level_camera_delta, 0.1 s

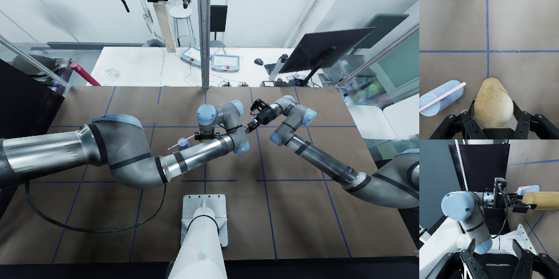R 184 525 246, -82 -2 -58, -2 100 0, 87. L -5 701 255, 0 100 0, 100 0 0, 83. Camera 818, 1 94 35, 100 -1 0

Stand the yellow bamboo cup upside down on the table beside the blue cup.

R501499500500500500501 L501502497500500500504
